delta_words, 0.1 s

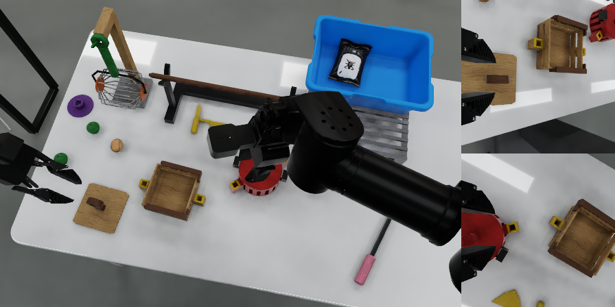R 36 754 288, -24 97 -1, -26 -6 96, 42. L -351 784 247, 62 76 -17, -27 0 -96, 37. Camera 896, 0 92 39, 100 0 0

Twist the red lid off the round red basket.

R right 9 up 4 away 11 tipaway 1 ccw 4 tipright 4 L near 1 tipaway 0 open 1
